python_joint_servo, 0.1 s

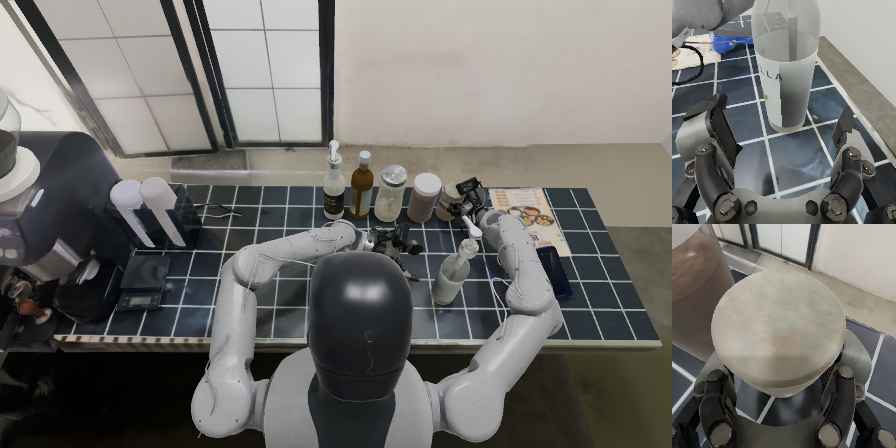R joints -158 45 130 -48 19 -34 -5, 694 -379 81, 81 46 -37, 50 -87 0, 81. L joints -18 -88 32 -65 5 -43 29, 398 -223 141, -26 -96 -14, -97 26 0, 89. Camera -135 33 1117, 57 -1 -82, 0 -100 1
right.servo_j([-2.757, 0.787, 2.268, -0.843, 0.334, -0.598, -0.093])
right.gripper.move(0.081)
left.servo_j([-0.307, -1.544, 0.560, -1.126, 0.081, -0.756, 0.513])
left.gripper.move(0.089)

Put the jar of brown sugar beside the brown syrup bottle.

right.servo_j([-2.755, 0.786, 2.267, -0.846, 0.338, -0.599, -0.077])
right.gripper.move(0.091)
left.servo_j([-0.307, -1.544, 0.560, -1.126, 0.081, -0.757, 0.513])
left.gripper.move(0.120)
